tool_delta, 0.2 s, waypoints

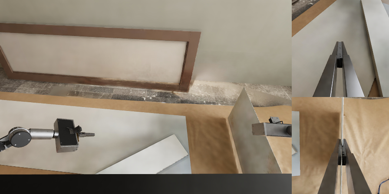R 507 563 291, 19 88 44, 98 -13 -16, 2. L -296 702 346, 63 70 33, 47 0 -88, 0. Base. Camera 865, 0 75 66, 100 0 0

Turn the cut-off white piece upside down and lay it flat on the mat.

R498501515475500489498 L500500500500500500500 B500500500
